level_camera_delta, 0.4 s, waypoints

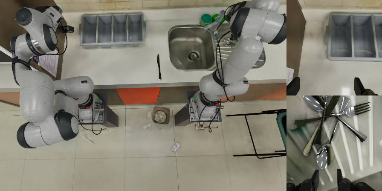R 668 1137 774, 2 100 -1, -34 0 -94, 33. L -475 860 626, -1 89 45, 100 -1 4, 89. Camera 1241, -1 96 26, 100 1 0

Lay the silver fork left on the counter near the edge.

R558528508501519502499 L500500500500500500501
